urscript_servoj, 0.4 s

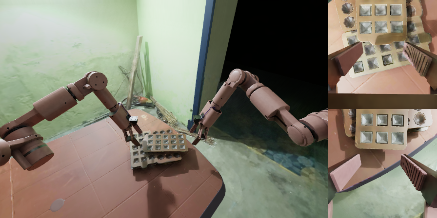R joints -24 81 80 -37 46 96 -75, 572 -131 82, -3 40 -92, 100 5 -1, 69. L joints -148 -89 123 -61 -55 86 43, 565 118 83, -1 -43 -90, -100 2 0, 70. Torso joints 40. Base. Camera 53 1 618, 81 0 -58, 0 -100 0
servoj([-0.4149, 1.4087, 1.3895, -0.6531, 0.7979, 1.6725, -1.3099]) # right
rq_move(38) # right
servoj([-2.5859, -1.5597, 2.1481, -1.0678, -0.9577, 1.5086, 0.7445]) # left
rq_move(35) # left
set_torso([0.040])
set_base([0.000, 0.000, 0.0000])

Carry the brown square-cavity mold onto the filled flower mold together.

servoj([-0.3738, 1.3920, 1.3976, -0.6766, 0.8037, 1.7322, -1.2869]) # right
rq_move(39) # right
servoj([-2.6320, -1.5423, 2.1336, -1.0853, -0.9837, 1.5603, 0.7252]) # left
rq_move(38) # left
set_base([0.000, 0.000, -0.0001])
